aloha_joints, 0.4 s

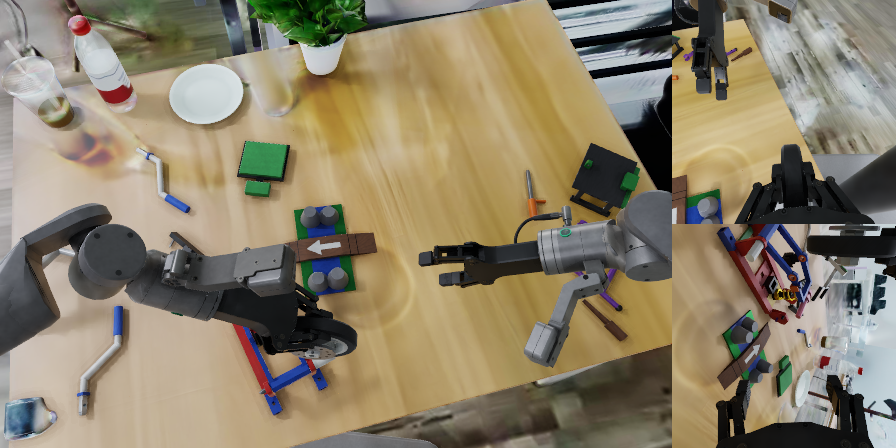R joints 63 57 -83 -89 -38 -55 0, 388 -90 196, -3 87 -50, 2 50 87, 71. L joints -57 75 72 -125 -58 22 -43, 279 57 252, -3 -84 -54, -100 -2 9, 20. Camera 123 25 878, 43 4 -90, 10 -100 0
[-0.988, 1.314, 1.253, -2.184, -1.004, 0.388, -0.749, 0.28, 1.096, 1.003, -1.452, -1.549, -0.663, -0.956, 0.007, 0.99]

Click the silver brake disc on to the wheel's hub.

[-1.117, 1.221, 1.188, -2.089, -0.596, 0.363, -1.244, 0.00, 1.082, 0.814, -1.344, -1.408, -1.513, -1.019, -0.709, 1.00]
